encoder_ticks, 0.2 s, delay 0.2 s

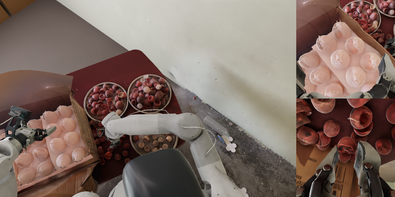R joints 3 -103 -18 -71 165 44 -52, 325 201 58, -3 23 -97, -74 -66 -13, 27. L joints 128 -29 -162 -118 -7 -19 -76, 360 439 342, 75 -30 -58, -39 -92 -2, 126. Camera 43 17 1169, 42 -3 -91, -9 -100 -1
2078,877,1845,1242,3929,2544,1454,27,3503,1713,201,703,1965,1836,1188,126

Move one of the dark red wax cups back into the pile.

2032,863,1867,1292,3916,2561,1439,0,3503,1713,201,703,1965,1836,1188,126
